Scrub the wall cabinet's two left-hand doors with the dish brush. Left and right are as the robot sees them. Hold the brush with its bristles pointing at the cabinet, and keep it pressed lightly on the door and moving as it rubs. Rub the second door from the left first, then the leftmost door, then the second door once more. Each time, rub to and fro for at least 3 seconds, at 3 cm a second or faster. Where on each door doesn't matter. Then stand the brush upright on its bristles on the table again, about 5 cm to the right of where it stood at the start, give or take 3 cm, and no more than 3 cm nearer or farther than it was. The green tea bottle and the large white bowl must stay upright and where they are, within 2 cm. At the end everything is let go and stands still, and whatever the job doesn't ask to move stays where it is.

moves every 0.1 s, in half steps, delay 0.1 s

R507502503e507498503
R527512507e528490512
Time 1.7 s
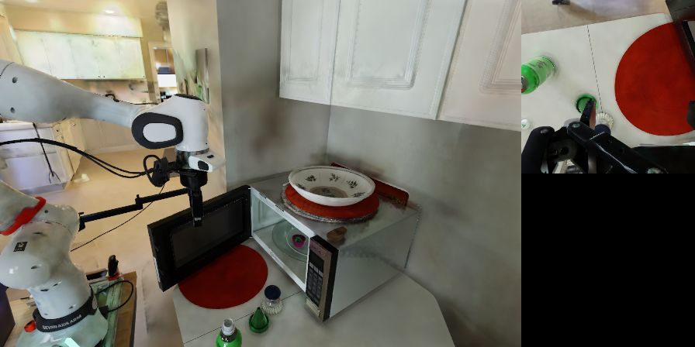C521 R454598409496600499467500594082e346513366

R557526515502498501500e560480523
R592546524502496501500e598472540
R626568530504496502500e640468555
R654590531503496503500e677472569
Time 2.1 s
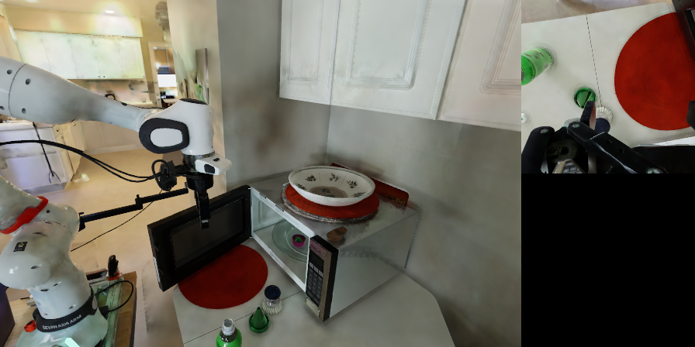C521 R460602412498600500466499594082e352512369

R672616530503496503500e706484577
R682642527503494503500e726504583
R682662521501494503500e732526583
R672678514500494504500e727548579
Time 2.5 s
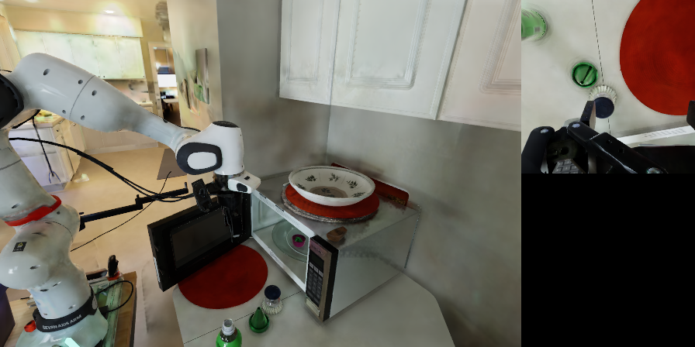C521 R482619415500600501464499593082e376510377

R657682508499496502500e713568571
R638676502e691578562
R616660497500496500500e661582551
R593630496e625574538
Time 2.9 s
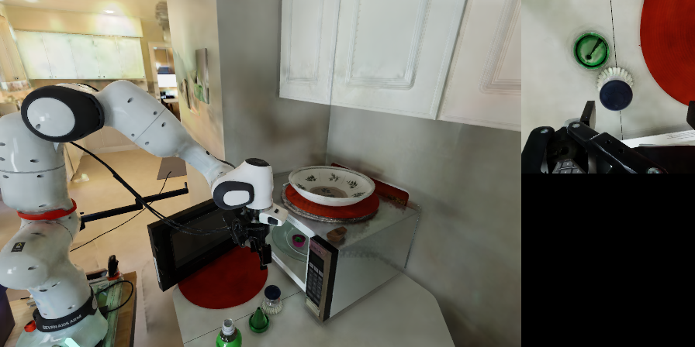C521 R501646416500600500463500593082e403516387

R569586497e587556526
R548544501e550536515
R533512503
R523494503
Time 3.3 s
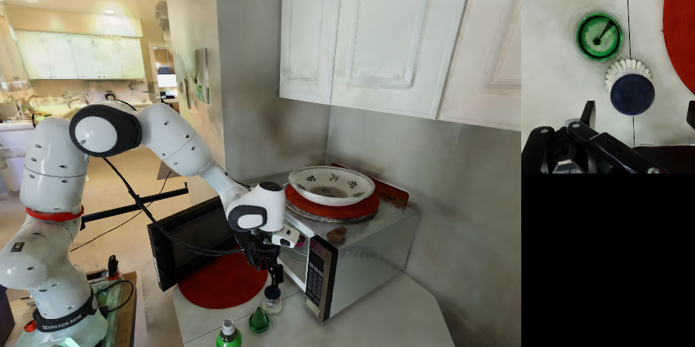C521 R509661415499600499462500592082e417524391

R518490503
R513492501
R509496499
R505498498
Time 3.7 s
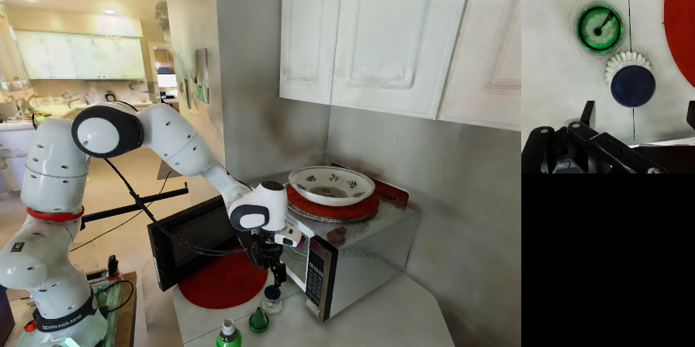C521 R511660415500600500461500592082e418525391

hold
hold
R498502499
R497502501
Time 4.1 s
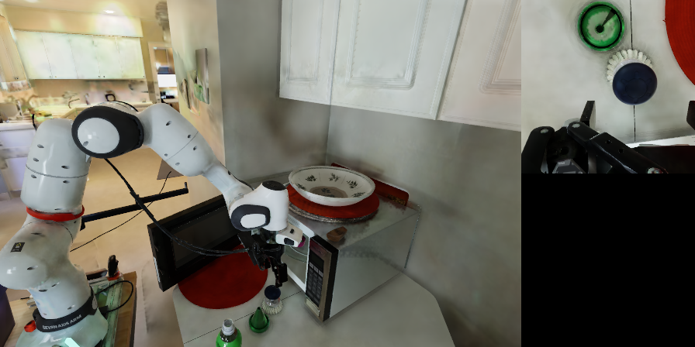C521 R512659415500600501461500592082e418525391

hold
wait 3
R498522504
R499546506
R501568509
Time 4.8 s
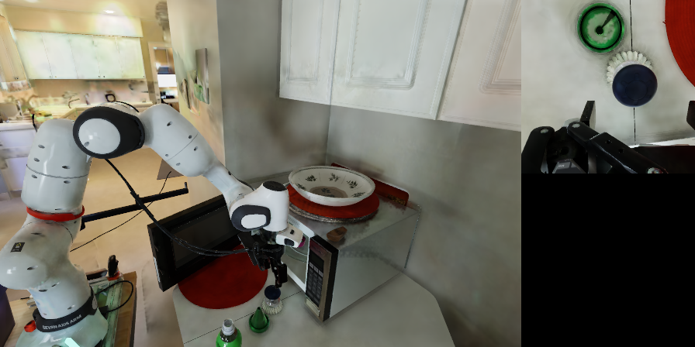C521 R511661415499600500461499592082e419526392

R505580513
R507562514
R509556515
R512548514
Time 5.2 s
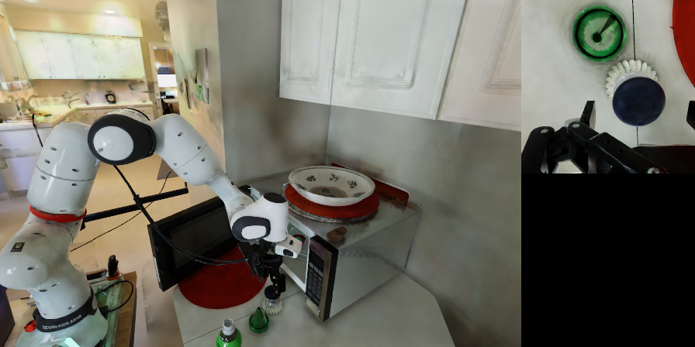C521 R510670415498600500461499592082e423530393

R510544513
R510532513
R508530512
R508526512
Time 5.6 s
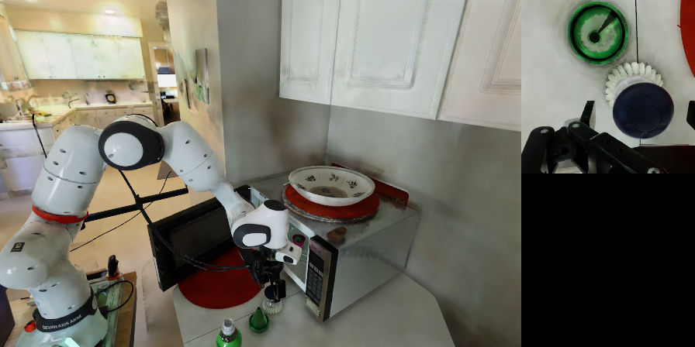C521 R510676415498600499461500592082e426533394

R506524511
R506524511
R506522511
R506522511
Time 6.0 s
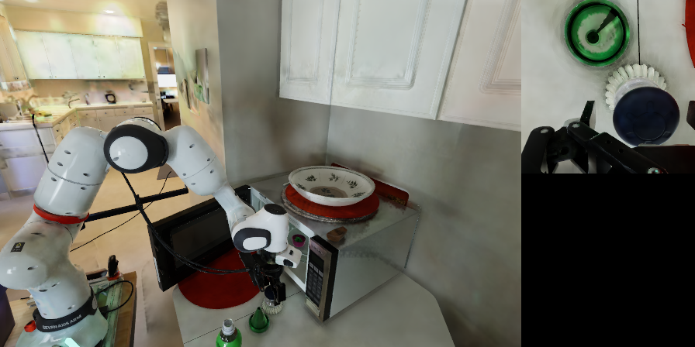C521 R511680415498600499461500592082e428535395

R506522511
R506516511
R506510511
R506506511
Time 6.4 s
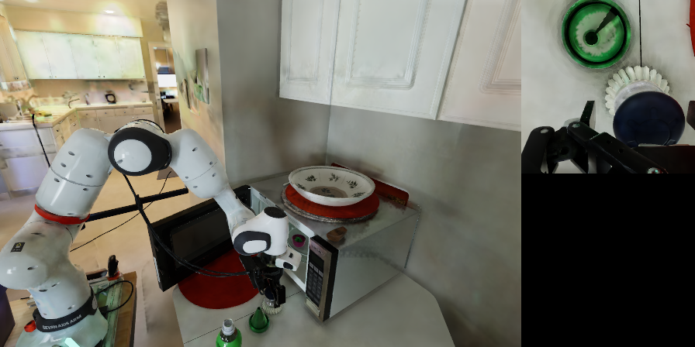C521 R511682415498600499461500592082e429537396

R506502511
R503502508
R500502504
hold
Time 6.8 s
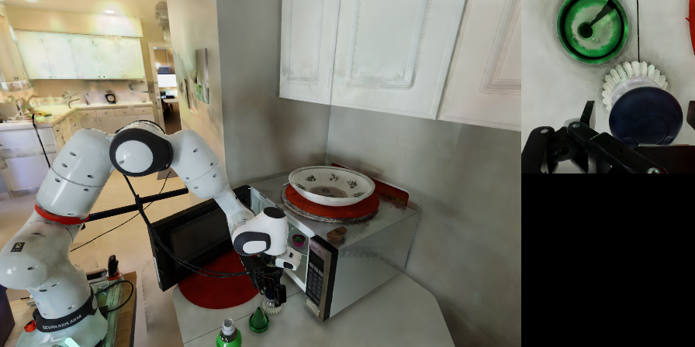C521 R511683416499600500461500592082e430537396

hold
hold
R497498497
R497498497
R497498497
R497498497
R496498498
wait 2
R498498499498500499460
